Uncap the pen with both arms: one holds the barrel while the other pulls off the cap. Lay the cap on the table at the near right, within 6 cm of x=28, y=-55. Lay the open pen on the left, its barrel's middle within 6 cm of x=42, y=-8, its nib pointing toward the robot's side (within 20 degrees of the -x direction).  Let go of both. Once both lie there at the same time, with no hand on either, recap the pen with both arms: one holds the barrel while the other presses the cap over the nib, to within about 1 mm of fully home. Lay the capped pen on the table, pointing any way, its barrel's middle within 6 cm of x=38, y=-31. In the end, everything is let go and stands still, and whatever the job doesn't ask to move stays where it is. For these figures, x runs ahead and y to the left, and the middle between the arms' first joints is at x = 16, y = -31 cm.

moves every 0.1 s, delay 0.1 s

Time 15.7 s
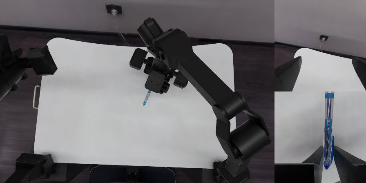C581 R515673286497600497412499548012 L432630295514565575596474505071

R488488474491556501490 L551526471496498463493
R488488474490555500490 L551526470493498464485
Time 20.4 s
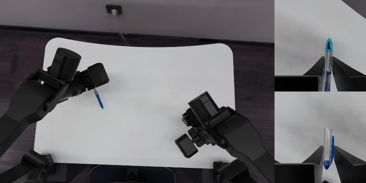C581 R549676240497600493583506555012 L457668283521594529592471527007

R513527497 L454531504478520522494
R504519500 L469531502484514513494
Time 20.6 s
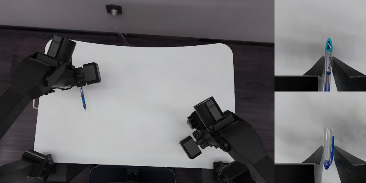C581 R554682239499600495584503554012 L447674284507599511598492516007

R501513500 L481530502490508507494
R499506501 L492523502496503503494
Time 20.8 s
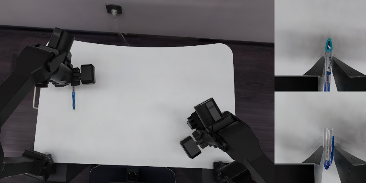C581 R554685239499600495584503554012 L440680284499600500600501507007

R500504500 L498516501
L500509500
